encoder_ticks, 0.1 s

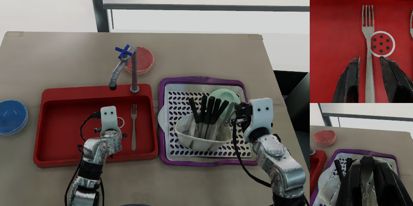R joints -39 -79 -12 -3 86 59 -6, 372 -269 291, 94 13 -30, 14 -99 2, 14. L joints -59 10 -3 26 -52 63 53, 428 94 56, 67 10 -73, 14 -99 0, 24. Camera 12 2 885, 52 -6 -85, -3 -100 6
1601,1144,1913,2015,3024,2720,1976,14,1373,2159,2011,2338,1462,2764,2652,24

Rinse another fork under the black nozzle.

1599,1137,1916,2025,3018,2724,1977,0,1372,2159,2011,2338,1462,2764,2652,24
